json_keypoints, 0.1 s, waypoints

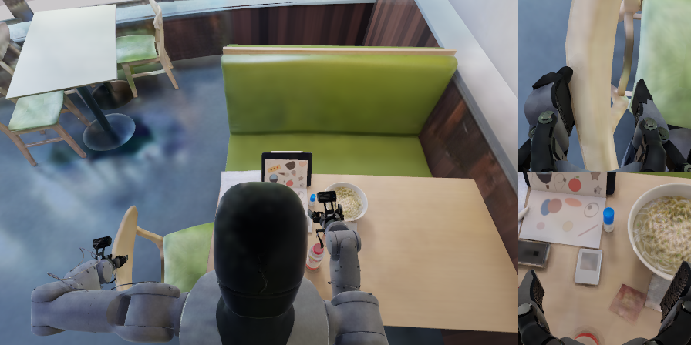R 458 -249 211, 81 11 -58, 14 -99 0, 121. L 284 640 -7, 51 14 -85, 31 -95 3, 54. Camera -103 -23 1275, 57 4 -82, 5 -100 -1
{"right": {"points": [361.3, -262.4, 280.5, 448.4, -179.6, 210.6, 467.7, -318.9, 210.9]}, "left": {"points": [222.7, 622.8, 94.8, 295.7, 604.5, -5.8, 272.6, 675.1, -7.9]}}

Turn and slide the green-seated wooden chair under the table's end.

{"left": {"points": [229.0, 610.3, 91.4, 302.5, 588.6, -7.6, 281.3, 657.2, -12.3]}}
